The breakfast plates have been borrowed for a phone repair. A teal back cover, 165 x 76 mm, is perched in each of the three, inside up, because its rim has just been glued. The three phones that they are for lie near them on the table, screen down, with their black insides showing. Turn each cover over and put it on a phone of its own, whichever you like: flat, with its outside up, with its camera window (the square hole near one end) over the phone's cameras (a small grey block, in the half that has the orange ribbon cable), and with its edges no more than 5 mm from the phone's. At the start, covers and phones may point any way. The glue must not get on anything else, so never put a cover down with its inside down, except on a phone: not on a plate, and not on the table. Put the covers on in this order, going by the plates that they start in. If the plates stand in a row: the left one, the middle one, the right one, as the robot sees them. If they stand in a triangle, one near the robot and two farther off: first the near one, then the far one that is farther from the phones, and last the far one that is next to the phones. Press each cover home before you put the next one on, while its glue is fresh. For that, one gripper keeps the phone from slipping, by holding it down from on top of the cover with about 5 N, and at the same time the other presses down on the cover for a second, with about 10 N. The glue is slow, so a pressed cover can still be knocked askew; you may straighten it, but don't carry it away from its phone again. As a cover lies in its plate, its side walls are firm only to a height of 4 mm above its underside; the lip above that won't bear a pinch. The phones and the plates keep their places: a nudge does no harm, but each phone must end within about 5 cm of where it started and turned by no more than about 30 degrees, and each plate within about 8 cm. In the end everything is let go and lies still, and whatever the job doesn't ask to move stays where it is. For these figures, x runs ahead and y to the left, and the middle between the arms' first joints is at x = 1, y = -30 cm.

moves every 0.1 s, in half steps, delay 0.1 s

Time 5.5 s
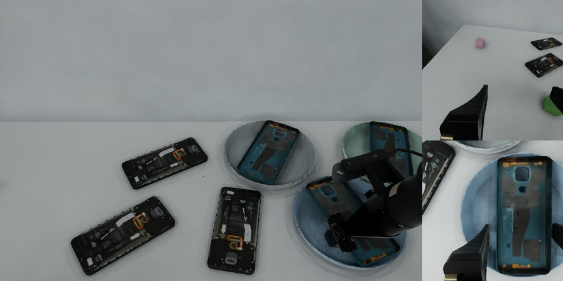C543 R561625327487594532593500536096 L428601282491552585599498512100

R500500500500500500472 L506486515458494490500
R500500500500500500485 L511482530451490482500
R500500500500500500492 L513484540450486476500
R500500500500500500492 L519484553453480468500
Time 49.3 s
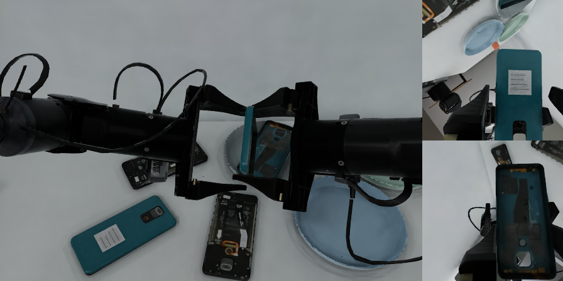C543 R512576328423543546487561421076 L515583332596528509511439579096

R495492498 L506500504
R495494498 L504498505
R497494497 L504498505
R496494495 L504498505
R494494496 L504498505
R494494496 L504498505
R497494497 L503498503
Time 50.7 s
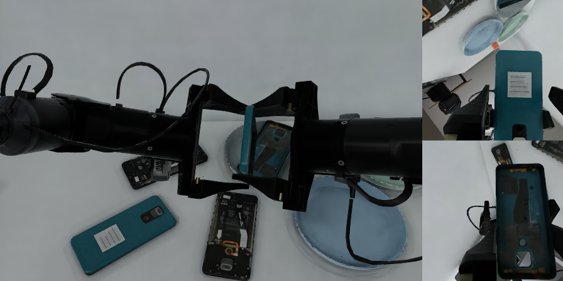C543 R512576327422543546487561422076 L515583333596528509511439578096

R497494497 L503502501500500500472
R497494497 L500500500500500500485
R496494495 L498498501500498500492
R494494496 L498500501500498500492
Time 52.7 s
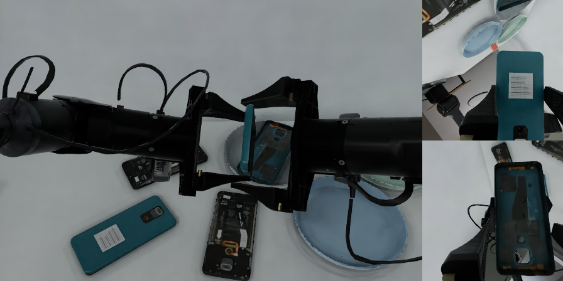C543 R512575327422543546487561422098 L516584334595528510510439578076

R542496490 L485518487518516527490
R571500487 L484526483531524541490
R588508487502494495500 L490534482541528554490
R593510494504490489500 L498544481549530562490
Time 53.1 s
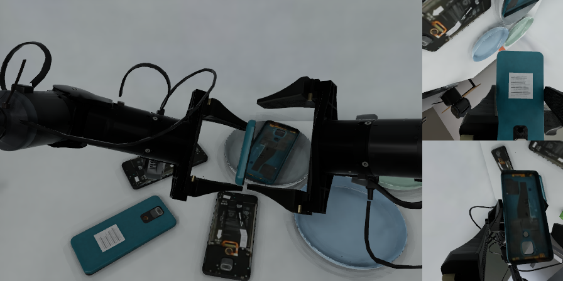C543 R518574326421542546486560421099 L514587331591540505525435572076

R563530509509476476500 L506546480550532565490
R536546523513464464500 L507546482551532567490
R509560544519454453500 L505544487553532566490
R497568558521450447500 L502544490555530565490
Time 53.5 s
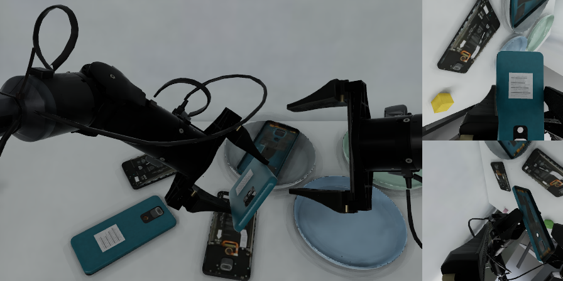C543 R528579328422550538504565424099 L515595325572569501561435546076

R492574562522448445500 L502542495555530565490
R491576563522448445500 L503538497557530565490
R487576560521446443460 L505534498556530563490
R488576562521446443460 L508532499556530563490
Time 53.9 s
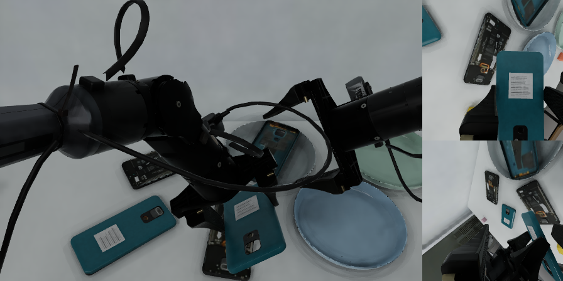C543 R527590339430568524543566438092 L515603320543590510588456516076

R488576562521448443460 L510532502555530561490
R491576563519450444460 L511536504554530559490
R493568558517454449460 L506542515545524548490
R495560553517460453472 L503546523533518536490
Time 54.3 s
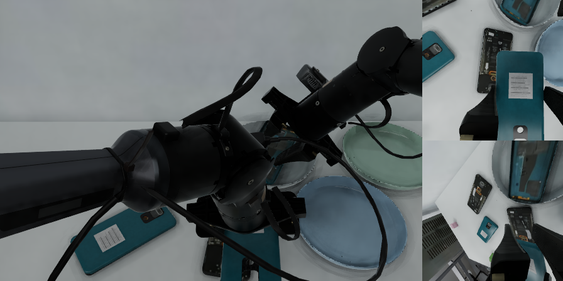C543 R524602349448584514576553463028 L517608317516594531599487490076

R497550543514468463488 L495548528520510522490
R498540536512472468500 L492548532512506512490
R501528528508480479500 L494538527507504506490
R503520521506486484500 L499530522505504502490
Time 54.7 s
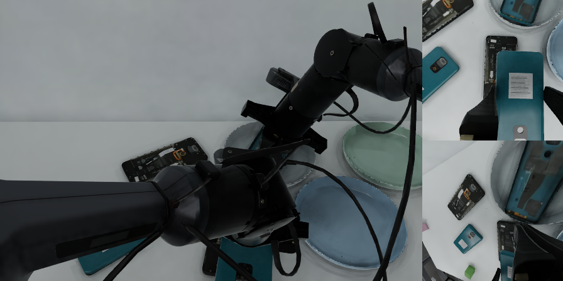C543 R523609355463592511590539481006 L516614320506592539599501483076

R503512512504492489500 L499520518
R501506508504496494500 L502514514
R500504504 L503510512
R500502504 L502508510
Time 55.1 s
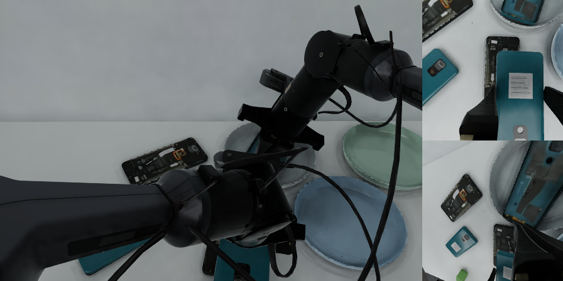C543 R523611356467594511593535486006 L516616321506591540598501483076

R501502506 L502508510
R501504506 L502508510
R501502506 L502508510
R501504506 L502508510
R501504506 L502508510
R501502506 L501504506
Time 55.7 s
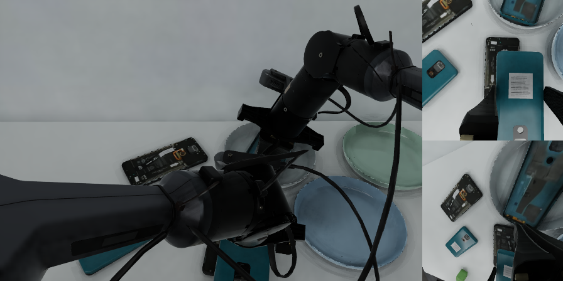C543 R523611356467594511593535486006 L516617322506591541598501482076

R501502506 L500502504
R501502506
R501502506
R501502506
R500504504
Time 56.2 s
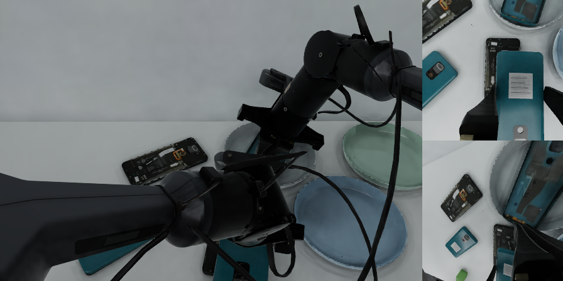C543 R523611356467594511593535486006 L516617322506591541598502482076

hold
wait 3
L498504510
L495510518
L489520535501498497490
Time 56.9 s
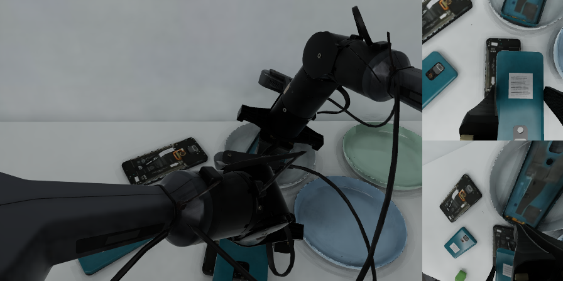C543 R523612356467594512593534486006 L515618323506591541598502482076

L488524547
L491524543502500495490
L497520532
L504512520
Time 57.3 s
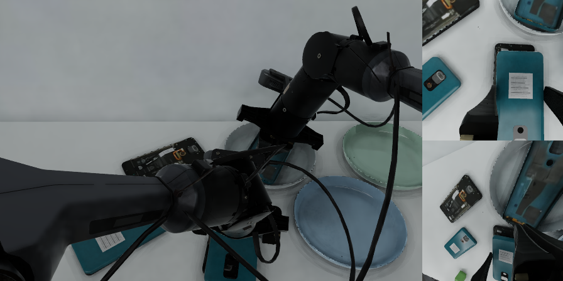C543 R523612357467594512593534487006 L512623329506591541599500485076

L505508511
L505502507
L504498505
L503496503
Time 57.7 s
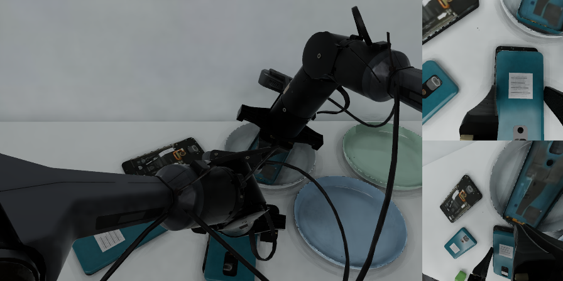C543 R523612357467594512593534487006 L512625330507591541599499484076

L503496503
L503496503
L503496503
L503496501
L503496501
L503496501
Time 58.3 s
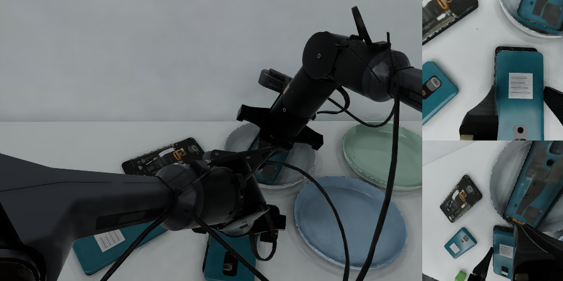C543 R523612357467594512593534487006 L512625331507591541599499484076

L503496501
L503496501
L503496501
L503496501
L501496506
L499498512
L496498515
L494502516500500500490
L495506509
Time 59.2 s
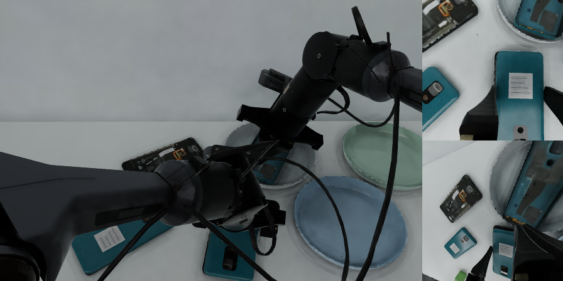C543 R523612357467594512593534487006 L512624333508590542598500483076

L497510503
L498514501
L500518500
L500514500
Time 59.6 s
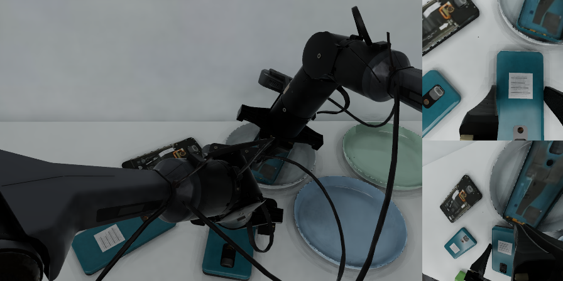C543 R523612357467594512593534487006 L512625334508590543598500482076

L499512498
L497506499
L497506499
L497506499
L497506499
L497506499
L497506499
L497504497
L497504497
L497504499
L499504498
L499504498
L497496497
L499488498
L498490496
L498492495501498502490
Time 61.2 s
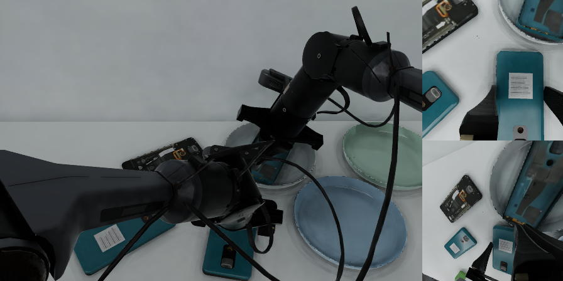C543 R523612357467594512593534487006 L512626334508590542598500482076

L497496493
L497496493
L496498491
L496502491
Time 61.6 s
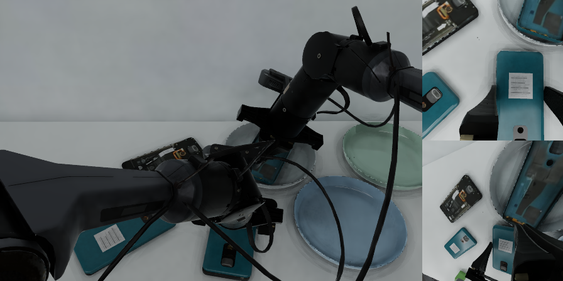C543 R523612357467594512593534487006 L512626334508590543598500482076

L495506489
L495510489
L495510489
L497508488
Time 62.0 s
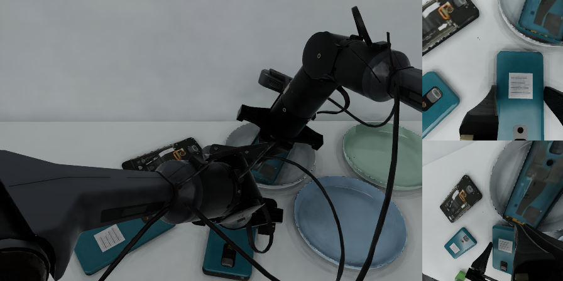C543 R523612357467594512593534487006 L512625334508590544598500483076

L495508489
L497508488
L497510488
L497510488
L497508488
L497508488
L497510488
L497508488
L497508488
L495510489
L495508489
L497508488497500503515
L497510488497500503515
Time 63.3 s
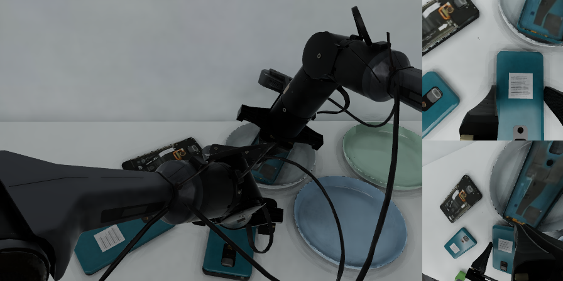C543 R523612357467594512593534487006 L512625335508590544599500483077

L495508489497500503510
L495508489
L495508489
L495508489
L495508489
L495508489
R496502495 L496492491
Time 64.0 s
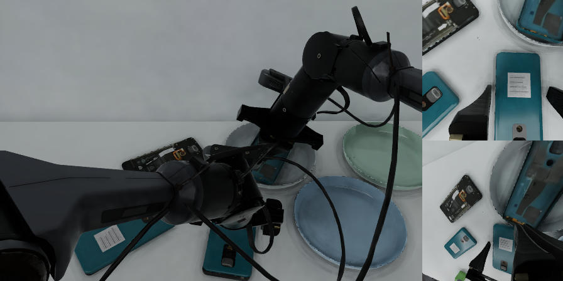C543 R523612357467594512593534487006 L512626334508590544598500483089

R492506491 L495476493
R481512482 L496466491498502501500
R475516474 L500460489499506498500
R470514472 L506466484503512497460
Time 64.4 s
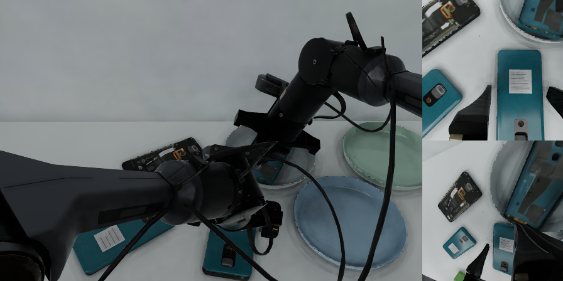C543 R522614355468594511593534487006 L511624333506590543598502481089

R470510472 L505480476505518496460
R472510475 L505490472505520496460
R474510474 L508490473508524494460
R477512477 L511488475510524493465
